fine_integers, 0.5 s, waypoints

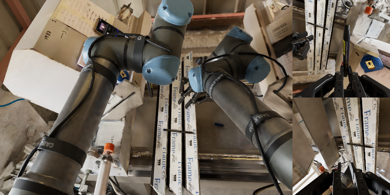R 550 9 332, -28 57 -77, -22 -82 -53, 28. L 572 132 498, 29 36 -89, -25 92 29, 15. Camera 3 9 1060, 61 16 -78, 9 -99 -13
54960,900,33193,-24992,1632,4549,2789,57211,13172,49837,-2779,27510,4812,1504

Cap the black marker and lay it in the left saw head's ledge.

54030,837,29437,-23965,9626,5127,2766,62922,15579,51479,-1502,27828,5384,0
